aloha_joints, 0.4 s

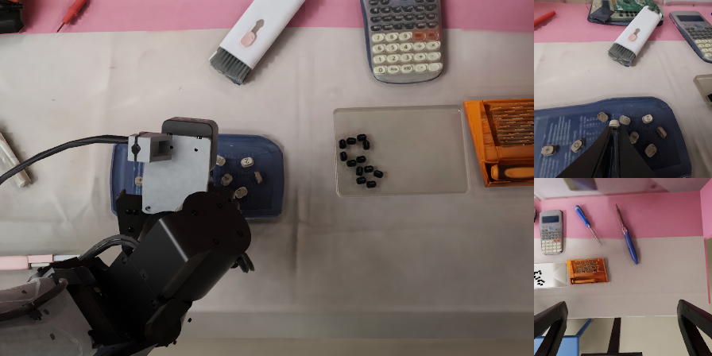R joints -14 77 98 -83 -7 -11, 278 -359 303, 48 1 -87, -1 -100 -2, 98. L joints -54 94 29 22 -35 -34, 284 84 32, 81 -14 -56, -12 -99 8, 6. Camera -6 -1 835, 34 3 -94, 1 -100 -3
[-0.939, 1.648, 0.504, 0.384, -0.612, -0.594, 0.07, -0.243, 1.349, 1.718, -1.449, -0.123, -0.195, 1.00]

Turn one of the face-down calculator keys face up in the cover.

[-0.952, 1.696, 0.468, 0.425, -0.668, -0.542, 0.17, -0.243, 1.349, 1.718, -1.449, -0.123, -0.195, 1.00]
